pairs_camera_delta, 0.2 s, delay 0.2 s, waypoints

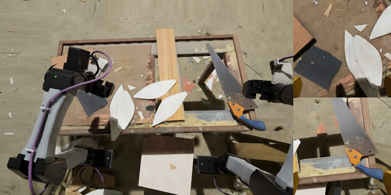R 408 -30 632, 3 -17 99, 100 8 -1, 93. L -194 -58 726, 18 -4 98, 90 41 -15, 93. Camera 898, 0 -30 -95

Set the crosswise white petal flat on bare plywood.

L: position x=+56 y=-1 z=+41 rotation rx=-1.0 ry=+2.5 rz=+13.5
